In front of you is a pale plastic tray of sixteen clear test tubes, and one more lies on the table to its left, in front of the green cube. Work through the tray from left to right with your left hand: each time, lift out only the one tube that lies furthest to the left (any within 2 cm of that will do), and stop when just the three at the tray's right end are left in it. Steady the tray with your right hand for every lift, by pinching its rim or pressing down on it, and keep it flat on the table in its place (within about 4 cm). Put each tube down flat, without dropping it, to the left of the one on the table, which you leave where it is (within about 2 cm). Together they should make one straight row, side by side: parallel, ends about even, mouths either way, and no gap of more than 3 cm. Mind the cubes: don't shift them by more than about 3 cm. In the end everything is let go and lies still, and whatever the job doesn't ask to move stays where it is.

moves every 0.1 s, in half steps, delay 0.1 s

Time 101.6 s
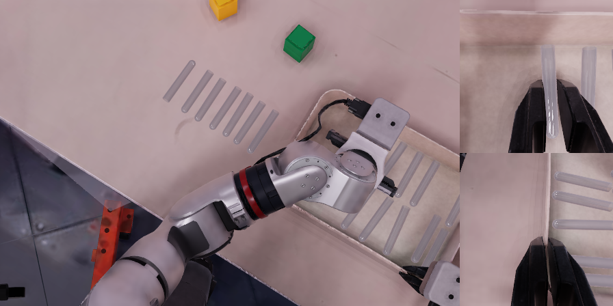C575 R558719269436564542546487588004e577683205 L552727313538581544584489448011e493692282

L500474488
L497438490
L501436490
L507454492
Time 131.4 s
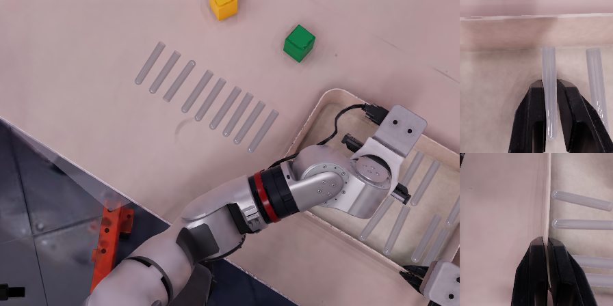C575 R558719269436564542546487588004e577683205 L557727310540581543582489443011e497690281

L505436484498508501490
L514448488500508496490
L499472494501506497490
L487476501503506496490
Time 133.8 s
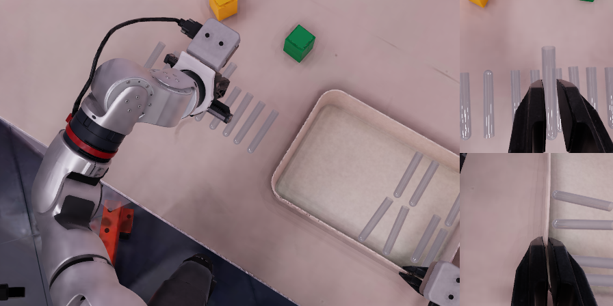C575 R558719269436564542545487588004e577683205 L497717335538582542583489445011e454684288

L434508534e457458492
L436510533
L440514531498500497490
L433510535
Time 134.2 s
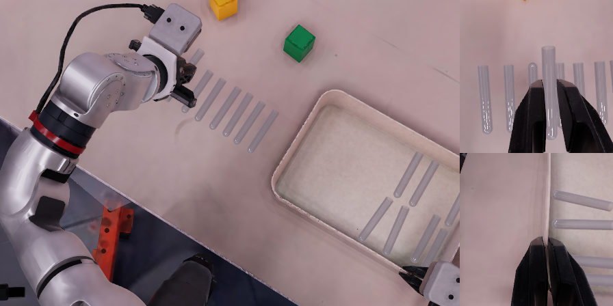C575 R558719269436564542545487588004e577683205 L485718341539582542583489445011e447678287

L455508523
L462508519
L468506516
L462502521
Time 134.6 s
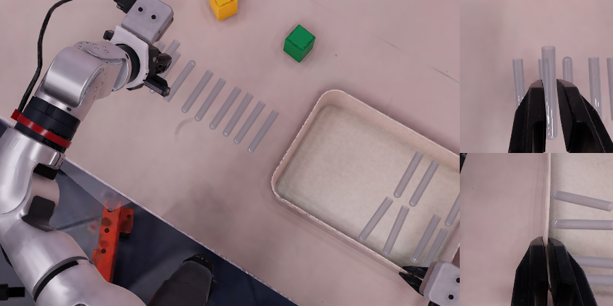C575 R558719269436564542545487588004e577683205 L478720344539582541583487446011e445675287

L473500517
L477500515
L479500512503498501490
L480498513
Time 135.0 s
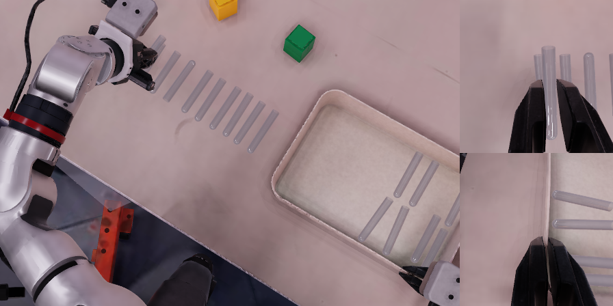C575 R558719269436564542545487588004e577683205 L472721346539582541583487446011e445674287

L483498511
L484500509
L487498510
L485498510
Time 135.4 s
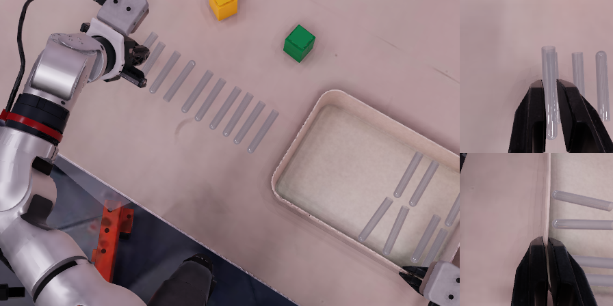C575 R558719269436564542545487588004e577683205 L470721348539582542584488447011e445673287

L487498510
L492498507
L496496505
L497496504
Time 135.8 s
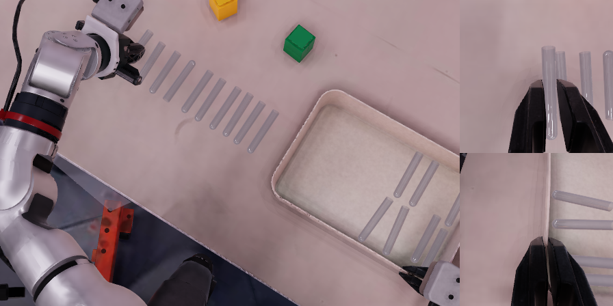C575 R558719269436564542545487588004e577683205 L468721349539582542584488447011e445673287

L499496503
L499496503
L499496503
L499496503
L499496503
L499496503
L499496503
L499496503
L499496503
L499496503
L494504506
L489510509
L492524507
L499534503
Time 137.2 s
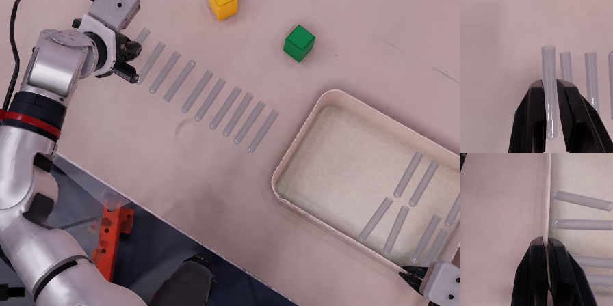C575 R558719269436564542545487588004e577683205 L467722350538582543584488447011e445673287

L503538498
L503536496
L501528497
L502520499
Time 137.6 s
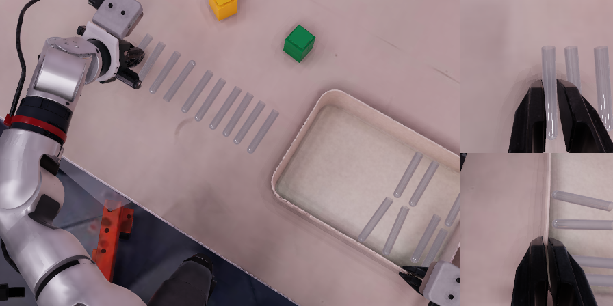C575 R558719269436564542545487588004e577683205 L468727349539582543584488446011e446676287

L497514499
L498512497
L498510497498500501514
L499510494497500502505
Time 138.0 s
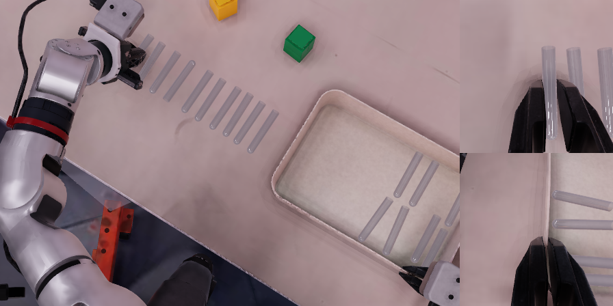C575 R558719269436564542545487588004e577683205 L468728350539581544584488446012e447677287

L499510494
L497510495
L499510494
L499510494
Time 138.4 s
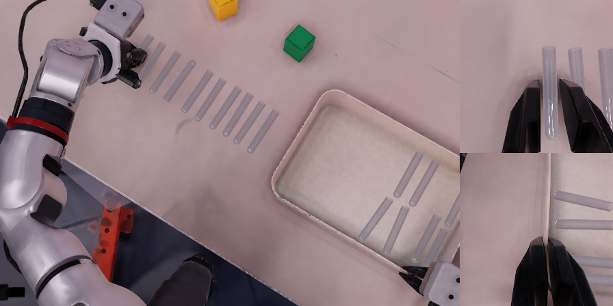C575 R558719269436564542545487588004e577683205 L468728350539581544584489446016e447676287

L499510494
L498474497
L499438498
L503442498
L507468496
L518492488
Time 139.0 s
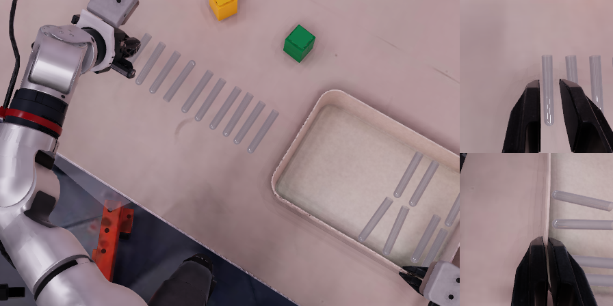C575 R558719269436564542545487588004e577683205 L466720350537582543584491447016e446673288

L527492483501502497500
L551492469504502495508
L567490460504500495508
L576484460505502493505
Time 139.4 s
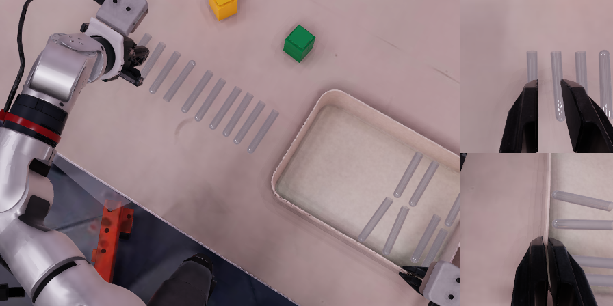C575 R558719269436564542545487588004e577683205 L469720348536583543584491447019e444673286

L580480458504502491500
L578484455502502492500
L574486456502502492500
L571486456503502494500
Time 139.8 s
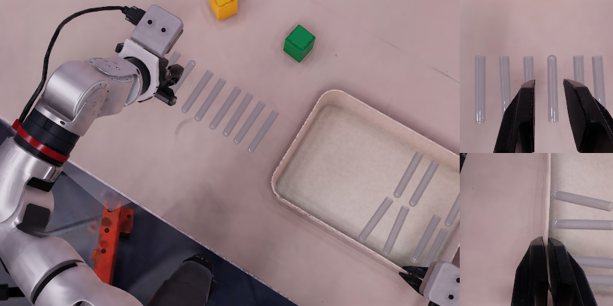C575 R558719269436564542545487588004e577683205 L483718340538580546584490446023e443678284

L572488453504500495500
L570488452
L568488453503502496500
L570488452503502496500
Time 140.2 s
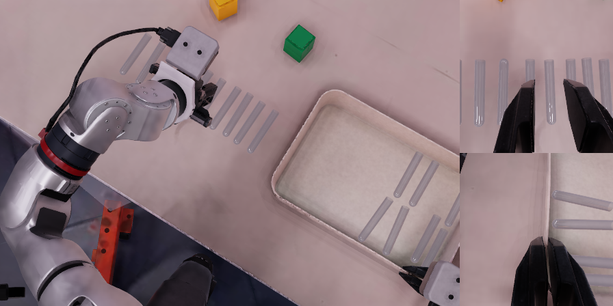C575 R558719269436564542545487588004e577683205 L494717333539578548584490447023e447684284

L570490454503504494500
L571492451502504495500e543538499
L573490450503502496500e548538501
L571490451502502495500
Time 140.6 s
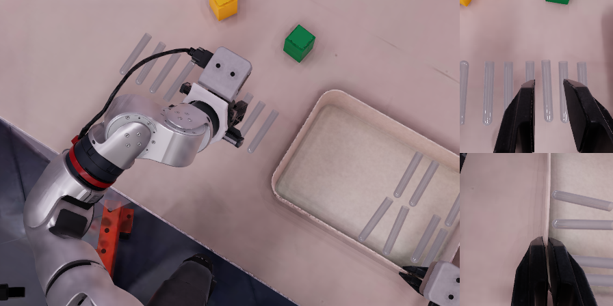C575 R558719269436564542545487588004e577683205 L505715326541577550584490447023e453690284

L567492451503502496500
L571496447
L569496448503504496500
L569498448
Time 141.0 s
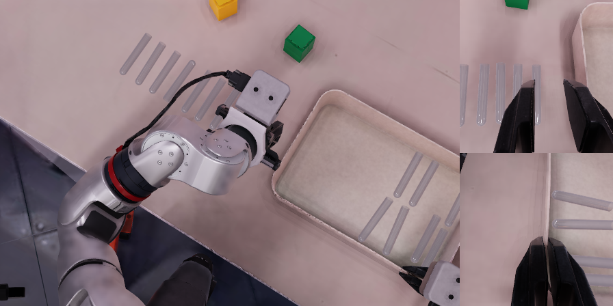C575 R558719269436564542545487588004e577683205 L517714318542575552584490447023e461695284

L571500447
L568500449502506499500e550508500
L563508449e546506497
L566512445500506500500
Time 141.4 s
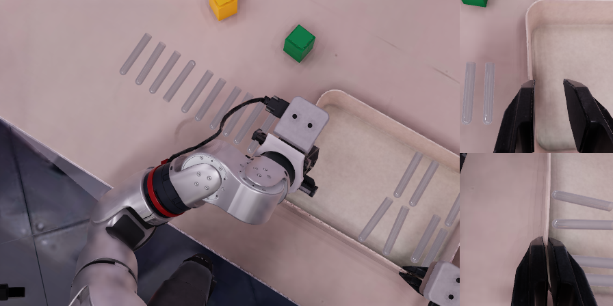C575 R558719269436564542545487588004e577683205 L528714310543574551583489446023e471697283

L566514445
L562516447497506502500
L561518445497506504500
L559516446499506503500
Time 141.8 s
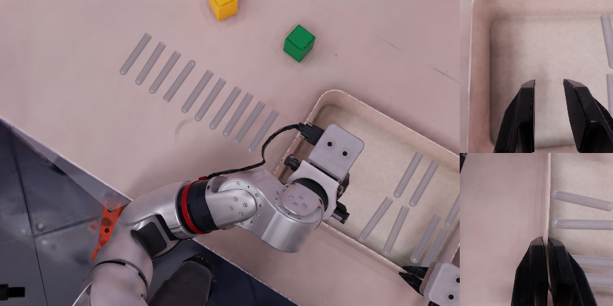C575 R558719269436564542545487588004e577683205 L538716302544575549582489444023e479699281

L540512464
L532508471501504502500
L534506470
L538506465499506498500
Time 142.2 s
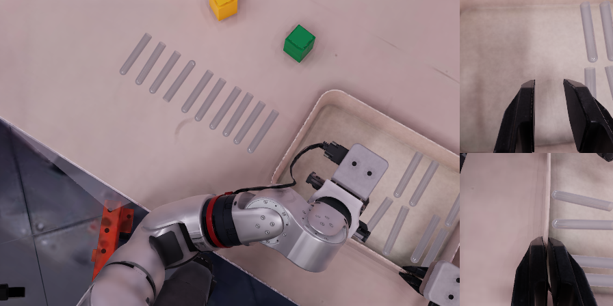C575 R558719269436564542545487588004e577683205 L544719297543576549582490443023e485699279

L530504472
L527502474
L525500475499506498500
L525498475499506498500
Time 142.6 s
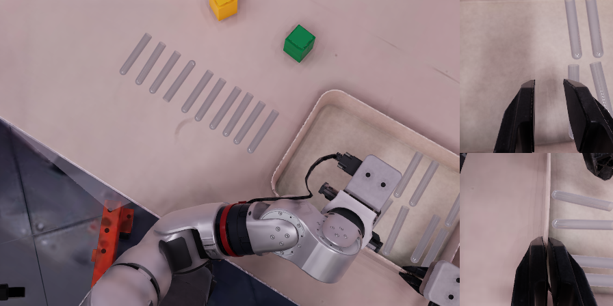C575 R558719269436564542545487588004e577683205 L548720294543577548582490443023e488700277

L523498476
L520498478
L521498479
L522498478499506498500
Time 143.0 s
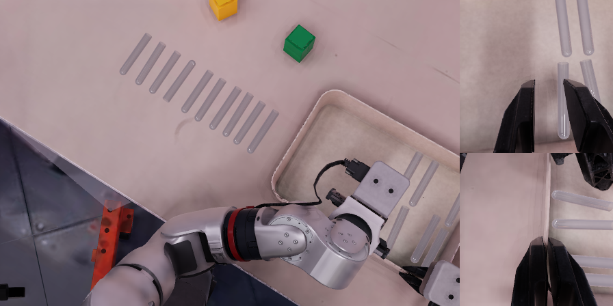C575 R558719269436564542545487588004e577683205 L550721292543577547581490443023e490699276

L521496479499506498500
L514496483
L512496484
L512494484
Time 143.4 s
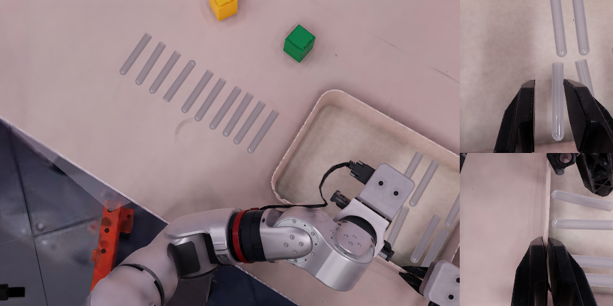C575 R558719269436564542545487588004e577683205 L551721292543577547581490442023e491699276

L510494485
L510494485
L512494484
L510494485
L510494485
L510494485
L510494485
L510494485
L509494488
L507494492
L504496495
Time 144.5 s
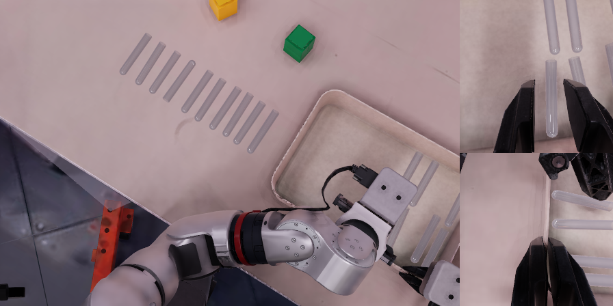C575 R558719269436564542545487588004e577683205 L552721290544577546580490441023e491699275

L503496496
L503498496
L503498496
L503498496
L503498496
L503498496
L503498496
L503498496
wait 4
L501514497
L502530495500504500500
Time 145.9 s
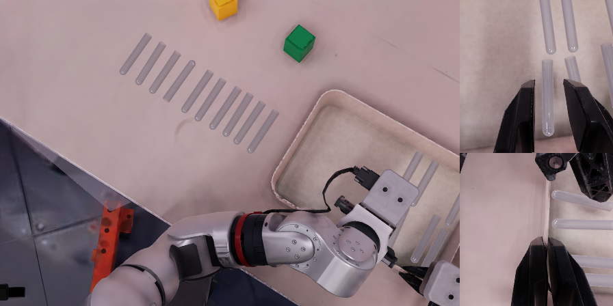C575 R558719269436564542545487588004e577683205 L552721290545577546580489441023e491699275

L500540496
L497542499
L497534502
L497526502
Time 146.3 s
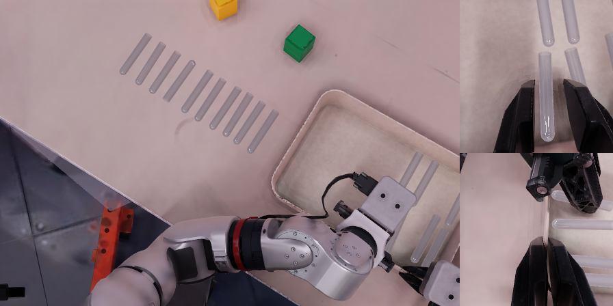C575 R558719269436564542545487588004e577683205 L553726289546576545578489439023e490701274

L497518502
L495514503
L494514501497498504476
L494514501498498505477
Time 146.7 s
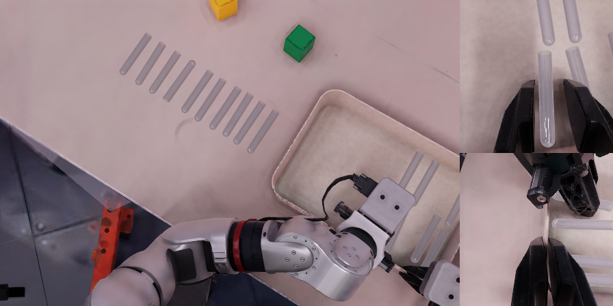C575 R558719269436564542546487588004e577683205 L553727289547575546578489439018e490701274

L495512498497500504488
L495512498497500504489
L493512499497500504489
L491476500
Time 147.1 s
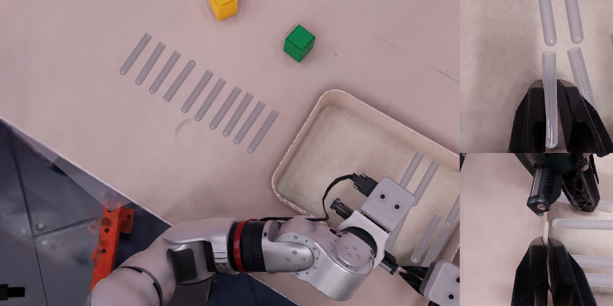C575 R558719269436564542546487588004e577683205 L553727289546576546579489439011e490701274

L489440501
L492438502
L496462497
L485488506
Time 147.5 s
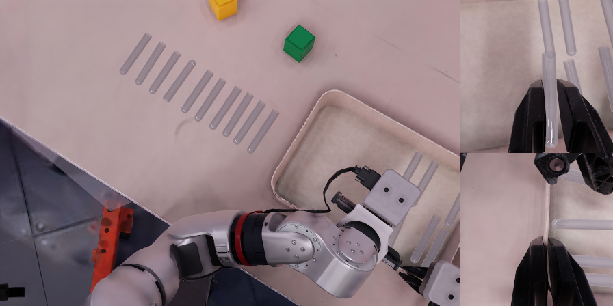C575 R558719269436564542545488588004e577683205 L553719290545576547579490440011e492699276

L477492517
L457490533501500497490
L442492544
L440488545501500497490
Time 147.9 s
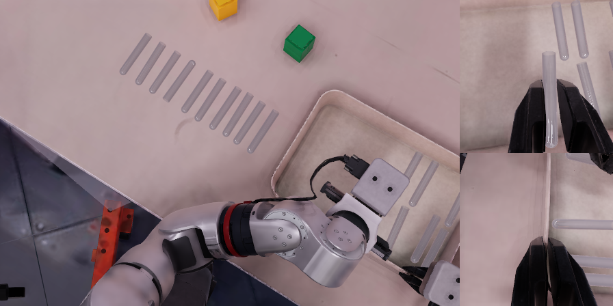C575 R558719269436564542545488588004e577683205 L547717294545575548580491440011e488699278

L443486545
L441486546498500497490
L439488547498498497490
L438490546
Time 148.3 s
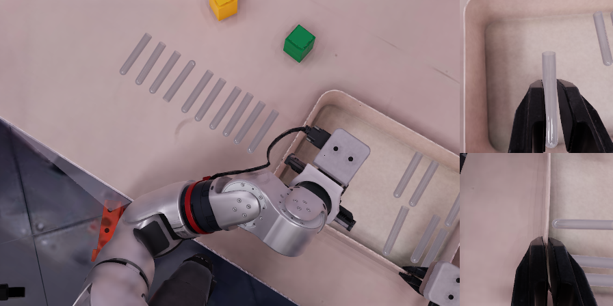C575 R558719269436564542545487588004e577683205 L536715303545574550580491441011e478698282

L438492546499498498490
L437494547
L437496547
L433498549
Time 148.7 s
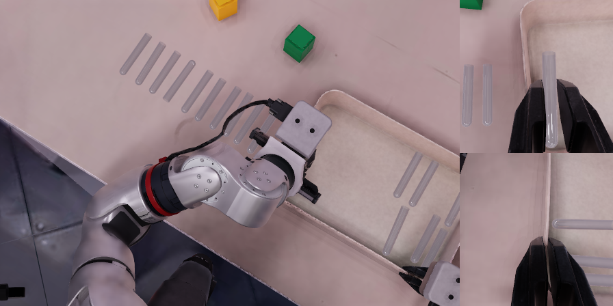C575 R558719269436564542545487588004e577683205 L526714311545574551581491442011e467696285

L435500548498498497490
L433502549
L428504552
L427504554498494501490
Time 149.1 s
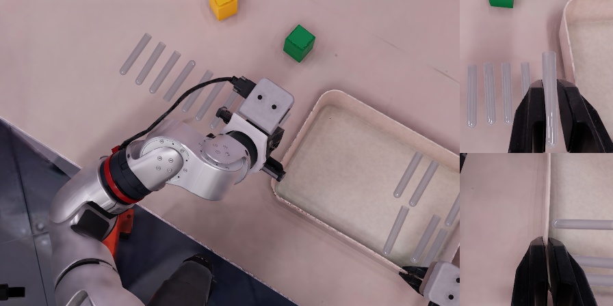C575 R558719269436564542545487588004e577683205 L515714318547574549580489441011e457692285

L427504554498494501490
L425506555498494501490
L421506555499494503490
L421504555499494503490
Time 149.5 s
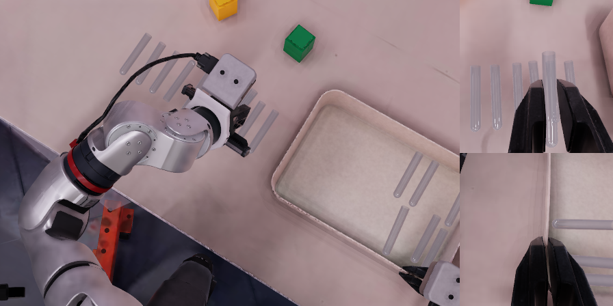C575 R558719269436564542545487588004e577683205 L504716326546574548580488441011e450688283

L419504556498494501490
L420506554498492501490
L419504556500492500490
L420502558500492500490
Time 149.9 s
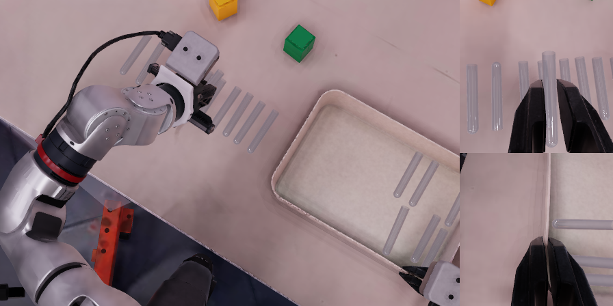C575 R558719269436564542545487588004e577683205 L493718334545576547581488442011e444684283

L419502556501492502490
L418506555499492503490
L417502557501494502490
L418502555501494502490
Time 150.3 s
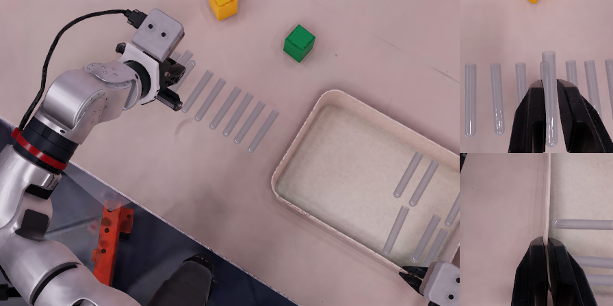C575 R558719269436564542545487588004e577683205 L482719342545576547581487443011e442679283

L438500537501494502490
L444498531501492502490
L449496531501494502490
L445494533502492503490
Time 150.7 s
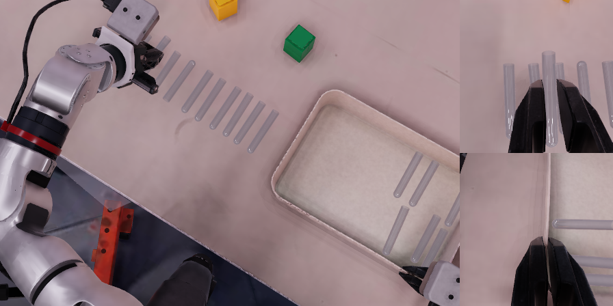C575 R558719269436564542545487588004e577683205 L475721348545576547582487444011e443677285

L452496525502492503490
L458496519502494503490
L462494519501494502490
L464494518501494502490
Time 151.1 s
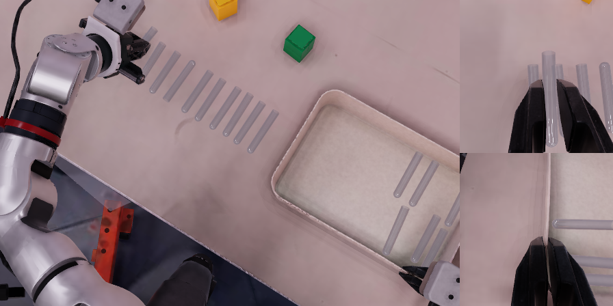C575 R558719269436564542545487588004e577683205 L470721351544577547582488444011e445675286

L465496515501494502490
L468496513
L471496514503494501490
L470496512500494500490
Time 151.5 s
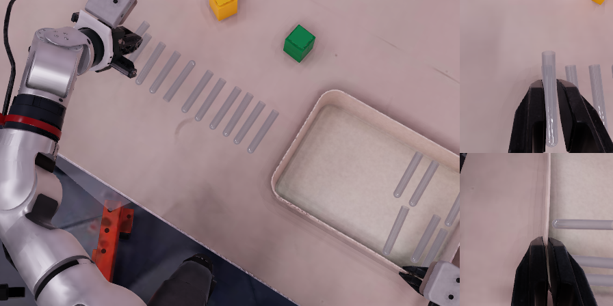C575 R558719269436564542545487588004e577683205 L467721353543577547582488444011e446675287

L472494511
L475494509501494502490
L480496504
L483494503
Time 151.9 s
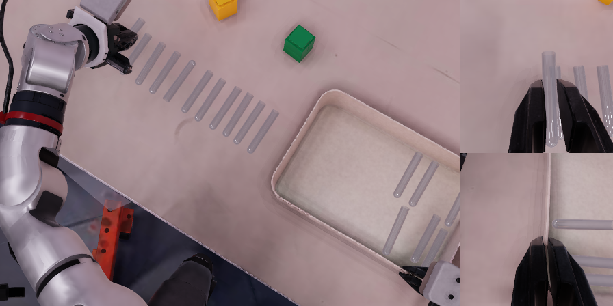C575 R558719269436564542545487588004e577683205 L466721354543577547583488445011e447675288

L483494503
L484492504
L482492505
L482492505502494499490
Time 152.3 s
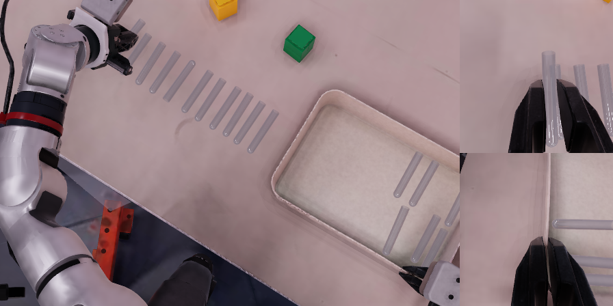C575 R558719269436564542545487588004e577683205 L466722354543577547582489444011e447675288

L484492504
L484492504
L484492504
L484492504
L484492504
L484492504
L471490505
L456486506
L457488505
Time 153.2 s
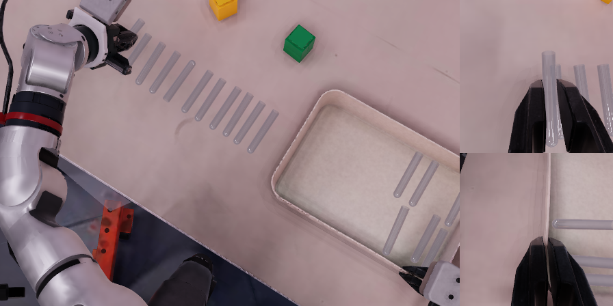C575 R558719269436564542545487588004e577683205 L465721354543577547582488444011e447675288

L464488506501494502490
L477492504
L477498504501494502490
L481508504503494501490
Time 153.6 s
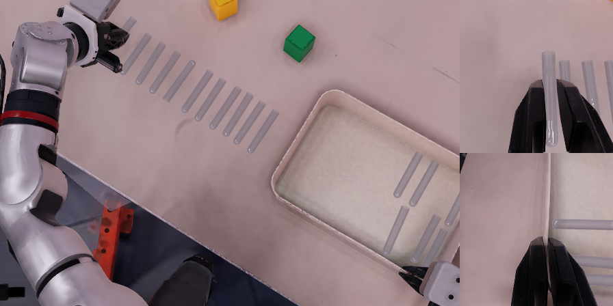C575 R558719269436564542545487588004e577683205 L463721354543577547582488444011e448674289

L483516503503494501490
L482524501500494500490
L483524503502494499490
L482526501501492502490
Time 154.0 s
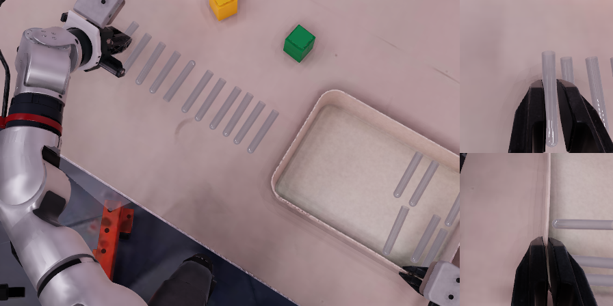C575 R558719269436564542545487588004e577683205 L463725354543577547582488444011e448676288

L487522501503494501490
L484516500501494502490
L485512502
L478512498498492501490
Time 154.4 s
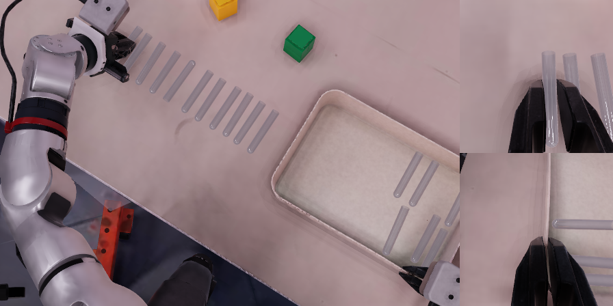C575 R558719269436564542545487588004e577683205 L464728354544576548582489444011e449678288

L477510497497492502490
L478510494497494502514
L476510495495494503505
L478510494497494502500
